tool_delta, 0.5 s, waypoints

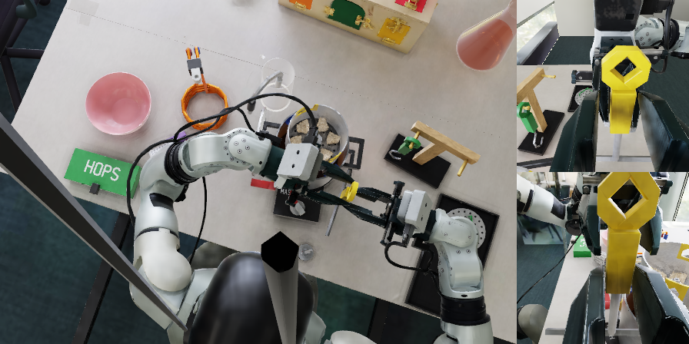R 140 698 100, -94 4 35, 35 1 94, 16. L 132 676 105, 93 12 -34, -34 -1 -94, 27. Camera 936, 0 98 20, 100 0 0

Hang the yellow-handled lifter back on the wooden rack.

R500500500500500500484 L500500485499500500502
